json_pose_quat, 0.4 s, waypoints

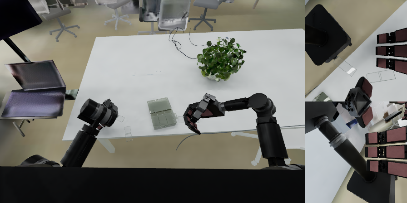R 439 -172 258, -6 99 13, -25 11 -96, 30, tips -24 93 159, -36 120 149, -40 142 127, -37 163 103. L 543 289 111, 71 -37 -60, 23 -68 69, 62, tips -25 -97 158, -21 -161 173, -27 -183 149, -27 -202 121. Base. Camera 110 -2 933, 57 3 -82, 2 -100 -2
{"right": {"position": [0.439, -0.172, 0.258], "rotation": [0.742, -0.658, 0.060, 0.115], "gripper": 0.030, "thumb": [-0.024, 0.093, 0.159], "index": [-0.036, 0.120, 0.149], "middle": [-0.040, 0.142, 0.127], "ring": [-0.037, 0.163, 0.103]}, "left": {"position": [0.543, 0.289, 0.111], "rotation": [0.309, 0.859, 0.249, 0.322], "gripper": 0.062, "thumb": [-0.025, -0.097, 0.158], "index": [-0.021, -0.161, 0.173], "middle": [-0.027, -0.183, 0.149], "ring": [-0.027, -0.202, 0.121]}, "base": [0.000, 0.000, 0.000]}

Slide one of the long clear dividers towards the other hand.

{"right": {"position": [0.440, -0.173, 0.259], "rotation": [0.741, -0.659, 0.060, 0.113], "thumb": [-0.025, 0.092, 0.160], "ring": [-0.037, 0.162, 0.102]}, "left": {"rotation": [0.308, 0.859, 0.249, 0.323], "thumb": [-0.025, -0.097, 0.159], "index": [-0.022, -0.160, 0.172], "middle": [-0.028, -0.183, 0.148], "ring": [-0.026, -0.202, 0.121]}, "base": [0.020, -0.001, 0.000]}
